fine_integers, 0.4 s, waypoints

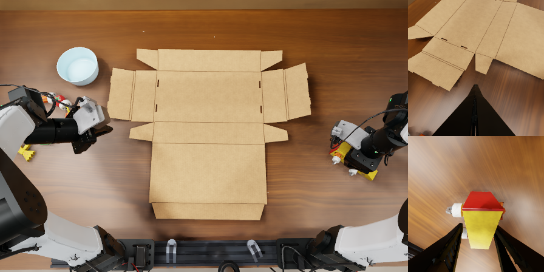R 240 -380 34, -4 1 -100, 79 -61 -4, 50. L 310 282 81, 27 -63 -73, -92 -40 0, 0. Camera 65 30 788, 30 0 -95, -1 -100 0
23981,-37997,3431,-27918,-13765,477,5020,30971,28231,8066,21693,-14254,8532,0

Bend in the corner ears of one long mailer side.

24721,-38298,8028,-28286,-13949,7,5042,30966,28239,8058,21702,-14258,8517,0
